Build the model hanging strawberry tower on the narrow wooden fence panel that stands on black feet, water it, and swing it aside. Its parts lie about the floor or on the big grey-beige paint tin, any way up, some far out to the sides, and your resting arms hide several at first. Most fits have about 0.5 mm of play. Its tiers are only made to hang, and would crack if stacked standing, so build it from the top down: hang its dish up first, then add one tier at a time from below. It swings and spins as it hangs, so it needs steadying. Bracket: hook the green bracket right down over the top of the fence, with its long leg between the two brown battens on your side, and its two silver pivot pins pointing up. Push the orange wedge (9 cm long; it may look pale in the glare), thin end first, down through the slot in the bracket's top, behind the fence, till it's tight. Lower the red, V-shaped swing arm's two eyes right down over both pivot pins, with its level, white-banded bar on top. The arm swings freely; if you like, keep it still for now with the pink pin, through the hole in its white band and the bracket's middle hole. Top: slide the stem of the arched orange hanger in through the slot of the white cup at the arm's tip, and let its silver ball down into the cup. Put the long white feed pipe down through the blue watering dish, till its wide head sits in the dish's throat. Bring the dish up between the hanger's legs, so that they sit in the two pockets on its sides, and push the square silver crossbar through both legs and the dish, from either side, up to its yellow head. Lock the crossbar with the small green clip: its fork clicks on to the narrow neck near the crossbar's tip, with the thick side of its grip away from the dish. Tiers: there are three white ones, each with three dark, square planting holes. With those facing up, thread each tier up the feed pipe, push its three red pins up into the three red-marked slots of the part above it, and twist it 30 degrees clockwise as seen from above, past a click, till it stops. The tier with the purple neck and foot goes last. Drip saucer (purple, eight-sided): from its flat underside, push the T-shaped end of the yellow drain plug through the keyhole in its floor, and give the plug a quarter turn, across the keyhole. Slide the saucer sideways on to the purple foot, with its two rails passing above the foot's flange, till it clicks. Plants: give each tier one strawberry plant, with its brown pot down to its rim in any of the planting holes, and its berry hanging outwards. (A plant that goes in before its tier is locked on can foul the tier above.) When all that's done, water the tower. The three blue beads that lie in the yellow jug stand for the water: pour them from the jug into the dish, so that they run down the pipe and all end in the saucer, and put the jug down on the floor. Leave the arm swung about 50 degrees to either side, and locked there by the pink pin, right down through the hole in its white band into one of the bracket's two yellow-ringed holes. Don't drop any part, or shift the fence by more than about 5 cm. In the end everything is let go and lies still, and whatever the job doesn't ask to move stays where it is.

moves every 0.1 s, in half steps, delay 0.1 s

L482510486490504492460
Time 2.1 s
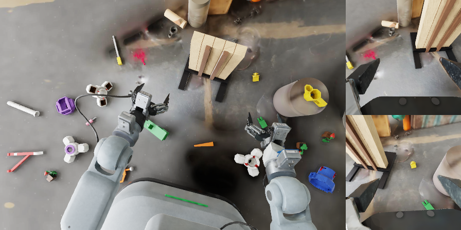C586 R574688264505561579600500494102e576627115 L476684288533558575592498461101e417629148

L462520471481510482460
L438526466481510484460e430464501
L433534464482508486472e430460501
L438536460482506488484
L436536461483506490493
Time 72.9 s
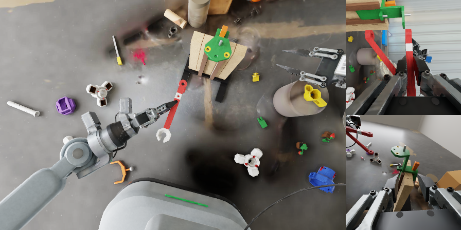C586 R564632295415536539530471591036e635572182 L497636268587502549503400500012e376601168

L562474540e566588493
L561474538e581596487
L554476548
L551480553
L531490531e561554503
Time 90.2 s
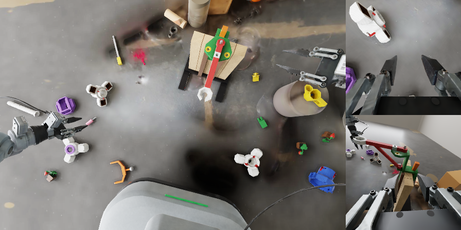C586 R564632295415536539530471591036e635572182 L395708256555579528570475433044e364576181

L456540489508508515500e511538472
L460534496510506514500
L476518502506504509500
L488518501504504507500
L492524500504506507500e513534478
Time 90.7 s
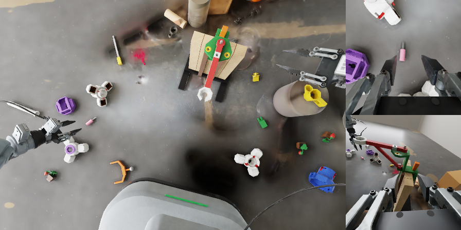C586 R564632295415536539530471591036e635572182 L383718252545584530568490427044e366582177

L494522500504506507500e515538471
L495516505505502505500
L494508510505502505500
L499510504
L500510502502502501500e511520487
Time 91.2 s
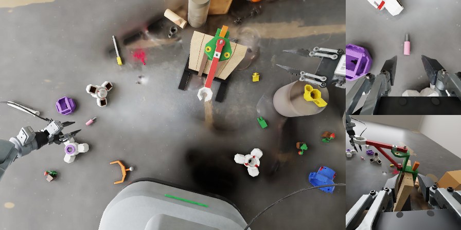C586 R564632295415536539530471591036e635572182 L380723251540586531566497425044e368588174

L499510502503502503500e512522482
L500508506505502503500
L500504508
L504500507
L505498505
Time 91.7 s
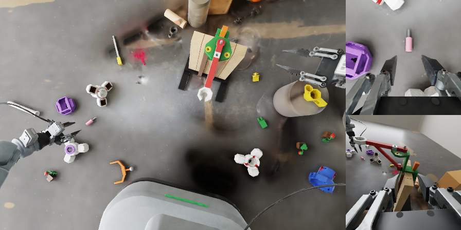C586 R564632295415536539530471591036e635572182 L378726251538587532564500424044e370592172

L507496504
L507496504
L507496504
L507496504
L507496504
L507496504
L507496504
L505496505
L502498501
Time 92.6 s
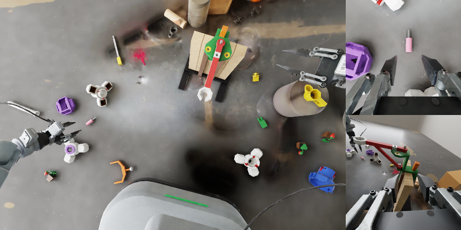C586 R564632295415536539530471591036e635572182 L379726251538586532564500423044e370592172

hold
hold
L510516506500502502490
L519532512500502502490
L524540514500502502493
L518538512e530554496
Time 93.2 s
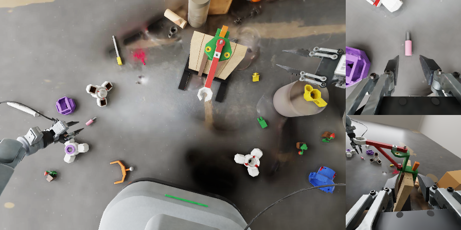C586 R564632295415536539530471591036e635572182 L382730253538587532563501422036e372595172

L511526510500502502500e528548489
L507520513
L503516514
L506516509
L505516503e521530495
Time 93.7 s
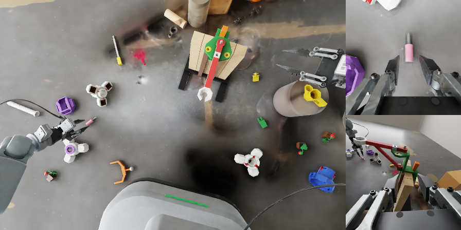C586 R564632295415536539530471591036e635572182 L384736255538587532562502422035e377604172

L503514505e523532492
L504512509
L502510510
L501508504
L502506500
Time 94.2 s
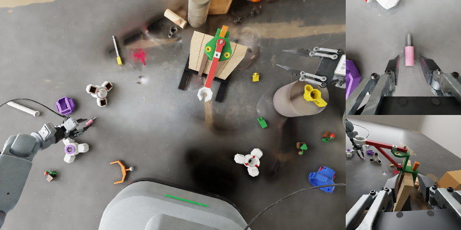C586 R564632295415536539530471591036e635572182 L386739256538587532562502422035e380609172

L500506500e513516495
L500504502500500500464e513516495
L501500504500498500464
L497498505500498500476
L500500502500500500486
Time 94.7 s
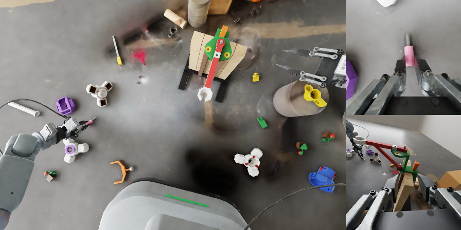C586 R564632295415536539530471591036e635572182 L386740256538587532562502422014e382611171

L500500502500500500486
L500500500500500500486
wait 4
L500470500
L500440500
L507408511510514508490
L519394516519526516490
L534388518521528517490
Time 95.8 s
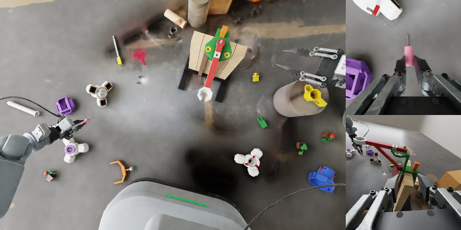C586 R564632295415536539530471591036e635572182 L385727257535587534558507419014e377602166

L543386522520528515490
L550388526519528516490
L551390530519528516490
L558392533520528515490
L556394533520528515490
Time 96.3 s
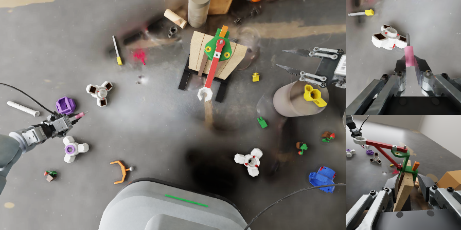C586 R564632295415536539530471591036e635572182 L394700263531586541535530411014e371584158

L562396534520528515490e486442493
L563398536521528517490e485444500
L570402532521530517490
L572404533523530517490
L575408534523530517490
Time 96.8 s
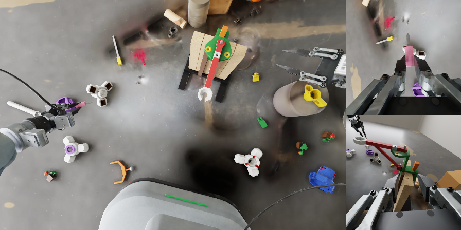C586 R564632295415536539530471591036e635572182 L408675272528583549506549413014e368573156

L575412534521530517490e487466520
L577418534521530517490e483464531
L579422534523530517490
L580428529523528517490
L580428531523528517490
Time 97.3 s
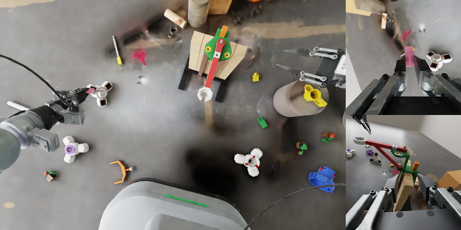C586 R564632295415536539530471591036e635572182 L426655280529577557476564427014e366567161

L584434528521530517490e485478553
L582436531521530519490e483474564
L579444525521528517490
L573450520519526516490
L568458518516524514490
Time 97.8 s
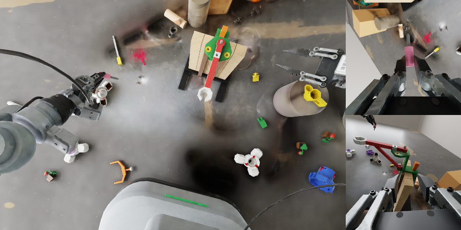C586 R564632295415536539530471591036e635572182 L444640288532570564449569449014e363563174

L567458520518524514490
L565464519518524514490
L565464519518524514490
L567466518518522514490
L566466516518522514490
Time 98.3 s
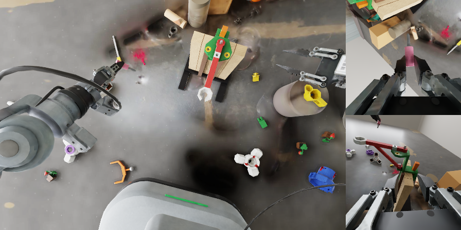C586 R564632295415536539530471591036e635572182 L460631293536565567431567472014e362561190

L569470513516524514490
L568470516518524514490
L570472515518524514490
L568476514518524514490
L568476514519524516490
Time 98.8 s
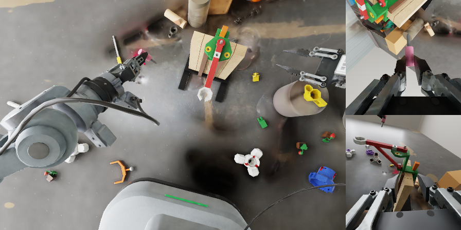C586 R564632295415536539530471591036e635572182 L476625296542560568420560496014e365558208

L566480514519524516490
L569480513520526515490e528504567
L567482512519524516490e530510562
L568488509519524516490
L570488509521526517490
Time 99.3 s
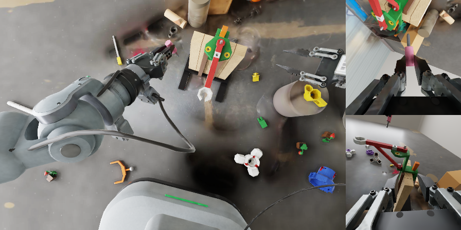C586 R564632295415536539530471591036e635572182 L495619299549554568415544527014e372556227

L570494507519526518490
L566494506519526518490
L538496505513516511490
L532500504511514510490
L535502501511516512490
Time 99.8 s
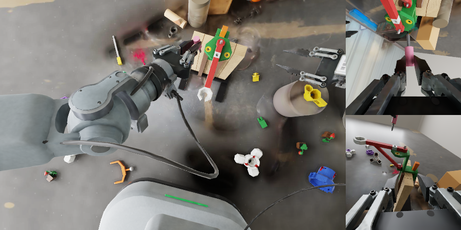C586 R564632295415536539530471591036e635572182 L510617300556551565418527550014e381554240

L537500501513516509490
L523500502508510506490e514508515
L519506501506508507490e511510512
L519504501508508506490
L516506500505508505490
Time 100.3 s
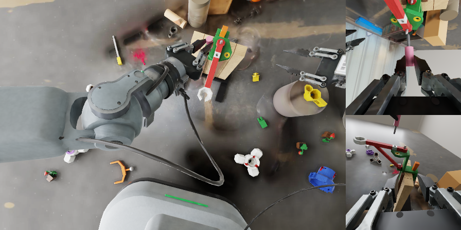C586 R564632295415536539530471591036e635572182 L517618300559550563422516561014e385555245

L513506501505508505490
L513506501505508505490
L514506498505508505490
L515504500505506505490
L508502500
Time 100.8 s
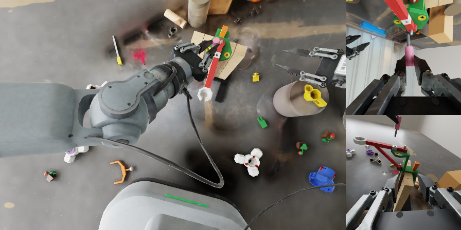C586 R564632295415536539530471591036e635572182 L521619300562549561426510567014e388555248

hold
hold
hold
L502506501505506503490
L506512500508510506490
L506516500506508507490
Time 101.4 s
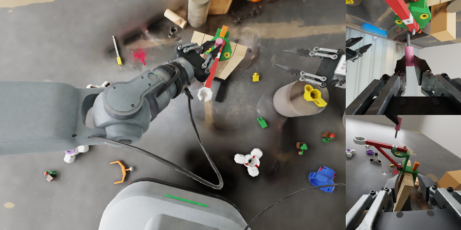C586 R564632295415536539530471591036e635572182 L522619300563549561428506569014e389555249

L508514500505508505490
L508514500505508505490
L506518499506508507490
L506512499503506505490
L502508500
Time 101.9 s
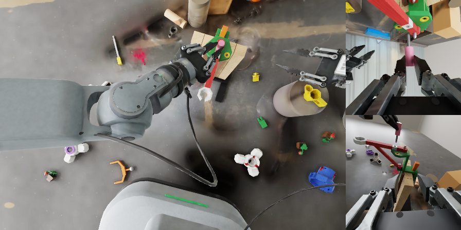C586 R564632295415536539530471591036e635572182 L524623300565549559433498575014e390555250

hold
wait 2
L501506498500498502490
L503510495500496502490
L504514493
L504516493500498500490
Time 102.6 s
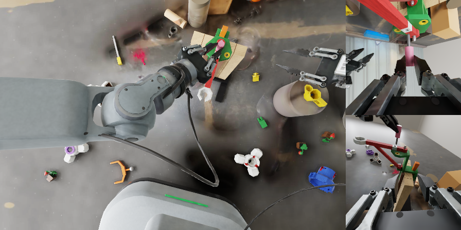C586 R564632295415536539530471591036e635572182 L524624300563549560432497574014e392555251

L501516496
L501516498
L498510500
hold
hold
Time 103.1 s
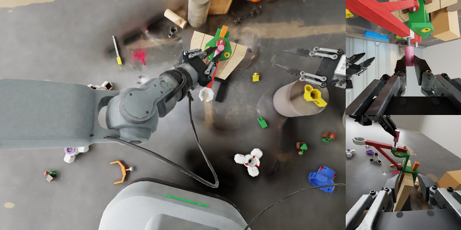C586 R564632295415536539530471591036e635572182 L524627299562550560432496573014e393556253

hold
L500504500500504500490
L499508502498506500490
L497514503
L497512503
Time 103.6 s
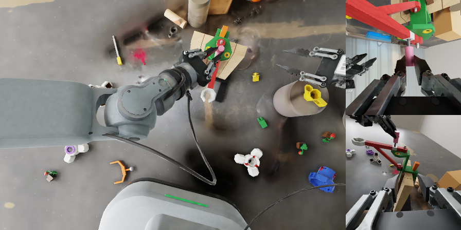C586 R564632295415536539530471591036e635572182 L525628299564550558434497575014e393556252

L498512500
L500512500
L500510500
L500504500
hold
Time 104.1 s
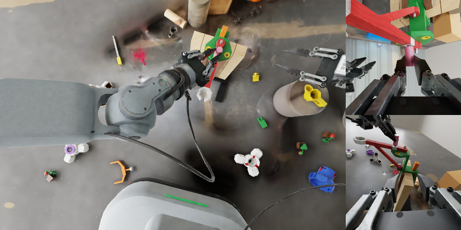C586 R564632295415536539530471591036e635572182 L524631300564550558434497575014e393557252

hold
L500506500
L500510500
L500510500
L500504500
L500504500
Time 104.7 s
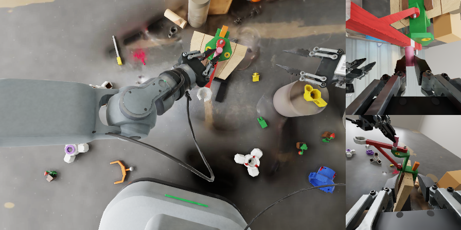C586 R564632295415536539530471591036e635572182 L524632300564550558434497575014e393558252

L500504500
L500504500
L500504500
L500504500
L500504500
L498504500
L498504500
L500504500
L500504500
L498504500
L500502500
L502500500
L502500500500500500522
L502500500500500500522
L500500500500500500518
L500500500500500500506
hold
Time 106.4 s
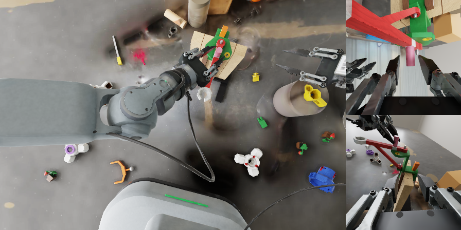C586 R564632295415536539530471591036e635572182 L525632300564550558434497575034e393558253

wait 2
L481488484
L463476468
L458466455
L461462452
L472478470493488496510
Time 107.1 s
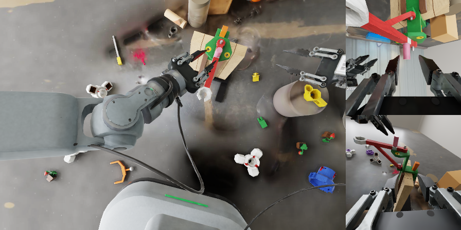C586 R564632295415536539530471591036e635572182 L517627294563550559433497574034e386556246

L482498488485474491510
L483510492483470490507
L475518492481468490500
L466524488481468488500
L464526487482468488500e497532497
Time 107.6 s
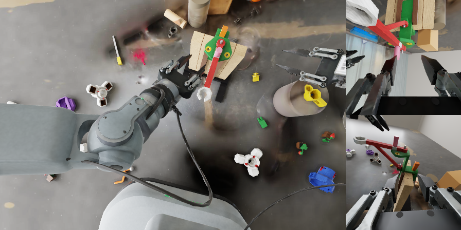C586 R564632295415536539530471591036e635572182 L509628292551554567417511555044e385558245

L456534482481468490500e496534493
L458538480481468490500
L453540477481468490500
L452544473481468488500
L451544469483468490500
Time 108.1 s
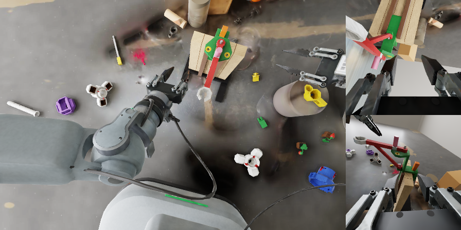C586 R564632295415536539530471591036e635572182 L497638289536561570407526524044e385565244

L450546467483470490500
L471532476488482493500
L467534475488482495500
L458540472486476493500e485532475
L464536472486480495500e485534473
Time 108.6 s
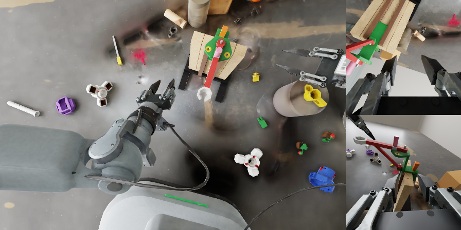C586 R564632295415536539530471591036e635572182 L487647283524568569406535499044e383569241

L466532474488480493500
L461538469487476491500
L463536470488480495500
L465538468486480495500e484526469
L458542463486476493500e479530460
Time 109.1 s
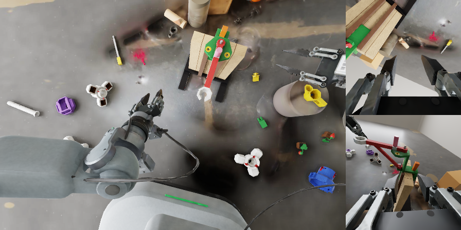C586 R564632295415536539530471591036e635572182 L477656276515574566411539477044e380575235

L460540465488478493500
L462538466488480493500
L458542463486476493500
L458542463486476495500e476546422
L458542463488478493500
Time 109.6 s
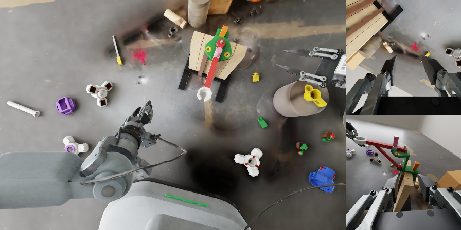C586 R564632295415536539530471591036e635572182 L467666268507580559420540455044e375583223

L455546460488476493500
L453544460486476495500e483530416
L458544457486476493500
L456544458488476493500
L456544458488478495500
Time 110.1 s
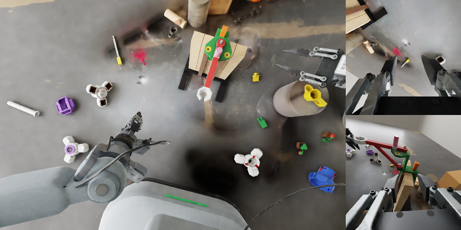C586 R564632295415536539530471591036e635572182 L458676259502586552432539438044e370590205

L456544456486478495500
L456544456486476493500e498510418
L456542458488476495500e500506419
L455544454488476495500
L457544453488478495500
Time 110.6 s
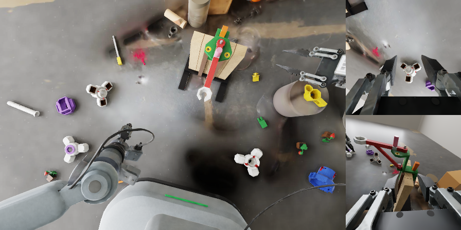C586 R564632295415536539530471591036e635572182 L448686248498591542448535422044e369592186

L458542455488478495500e505498433
L459542455488478495500e509502423
L457542451488476495500
L457540453488478495500
L459542453486478495500e523506420
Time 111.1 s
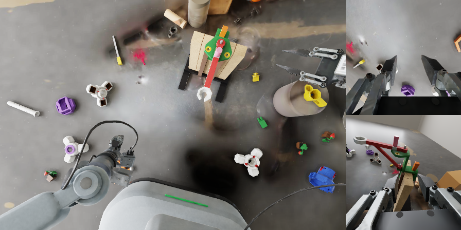C586 R564632295415536539530471591036e635572182 L439697237496595531467529410044e370591170

L459542453486478495500e534514407
L459542453488476495500
L459542455488476495500
L460544450488476495500e539510428
L461540454488478495500e547514426
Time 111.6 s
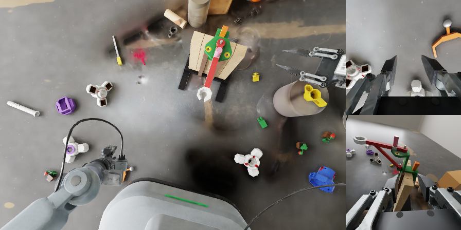C586 R564632295415536539530471591036e635572182 L430708224497598520488519403044e376592153

L463542452486476495500
L465538461488478495500
L473534466490482494500
L479526476493486498500e533516467
L485522483493488498500e536522472
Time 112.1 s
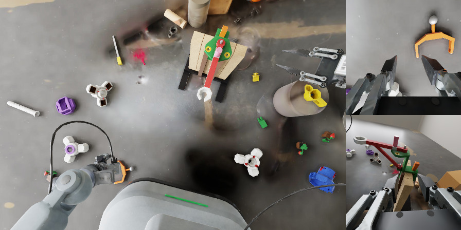C586 R564632295415536539530471591036e635572182 L422718213500600509508509401044e385595140

L493520487495488495500
L488518495495490497500
L492516494496492499500
L495514497498492499500e522518490
L497514495497492497500e526520487
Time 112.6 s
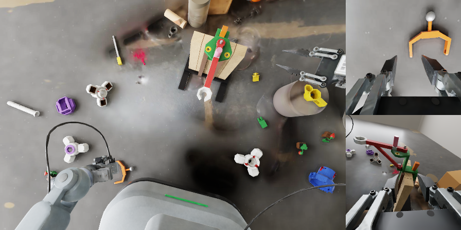C586 R564632295415536539530471591036e635572182 L420722210502600504517503401044e390599136

L495512495495492497500
L493512498496492499500
L498508500
hold
Le509504494
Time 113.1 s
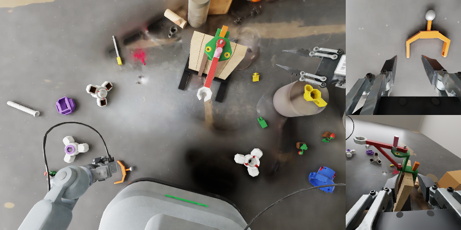C586 R564632295415536539530471591036e635572182 L419725209503600501522500402044e393602135

Le509504494
hold
hold
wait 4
L500496498494502485500
L499492496488504468500
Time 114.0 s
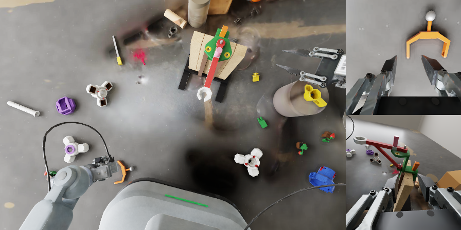C586 R564632295415536539530471591036e635572182 L419725209503600501522500403044e394602134

L483486496483504467500
L483484492482506470500
L487482491478508472500
L487482489475508473500
L489480488473512476500
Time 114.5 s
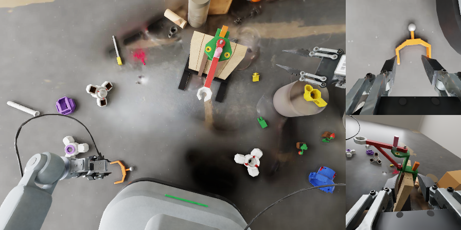C586 R564632295415536539530471591036e635572182 L421720205535592481512476404044e386601144

L490480486472514478500e445486591
L496480485471516483500e442480604
L490480478468520488500
L500480477466522490500
L502482483469522491500e481502602
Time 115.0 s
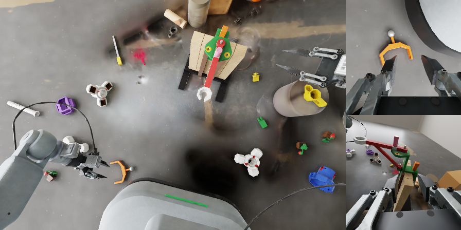C586 R564632295415536539530471591036e635572182 L420714201545578456495453412044e377601164

L505482486469522493500e469476630
L495482479469526500500
L496484476468530504500
L501484479470530506500e509478646
L497482480472532511500e523480647
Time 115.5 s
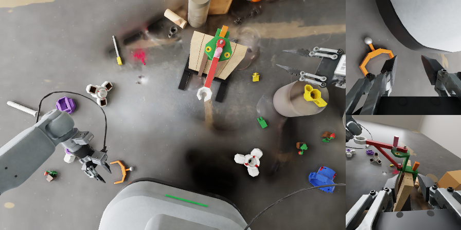C586 R564632295415536539530471591036e635572182 L422709196534557426474430434044e374599197

L495482481473534515500e539484645
L498484484473534517500e555492641
L498484486474536521500e573498638
L498486490478534526500e582500628
L496490493482532527500
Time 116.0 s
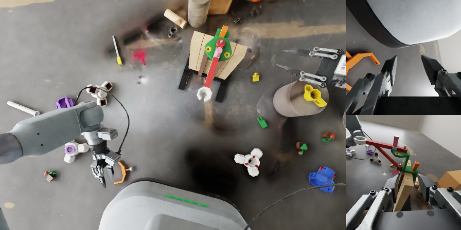C586 R564632295415536539530471591036e635572182 L425705191506541409469414459044e385597229

L496494493487528528500
L503494495490526532500
L502500501497520536500e591508565
L502506508502514539500
L498512515510504539500
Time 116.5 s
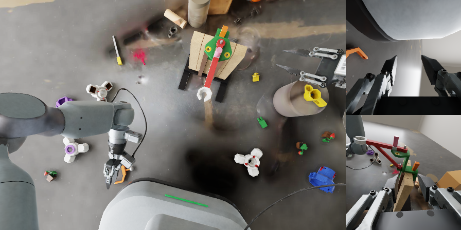C586 R564632295415536539530471591036e635572182 L427704190477530407488405473044e407599249

L501516518517496535500
L498518525526490528500e513470526
L496518526529486524500e502460524
L489516528530486519500
L489516523531482515500
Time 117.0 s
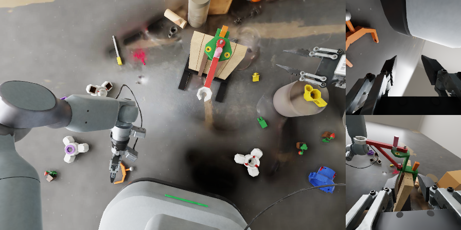C586 R564632295415536539530471591036e635572182 L427708196473539412514411457044e413596255

L493516522532480512500
L498516523532482510500e496438526
L488514526531484509500
L481514523533484508500
L484514519533482506500e468448496
